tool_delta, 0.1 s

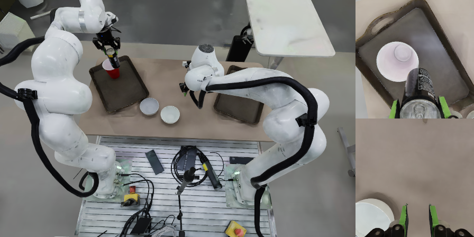R 77 948 628, -16 99 -4, 96 17 22, 30. L -361 820 811, 0 100 0, 100 0 4, 53. Camera 1062, 2 90 44, 100 -2 0

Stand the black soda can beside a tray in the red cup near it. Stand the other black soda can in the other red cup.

R497469511501500500500 L518474504499499505460
